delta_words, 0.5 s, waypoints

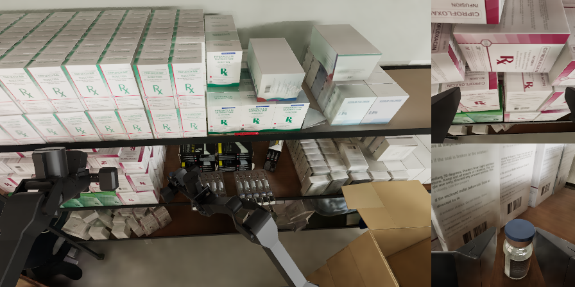R -187 813 523, -69 27 67, 70 0 71, 29. L -361 564 375, -2 65 76, 100 1 2, 86. Camera 853, 0 75 66, 100 0 0

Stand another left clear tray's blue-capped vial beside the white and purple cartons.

R right 13 up 27 near 11 tipnear 1 open 1 L right 0
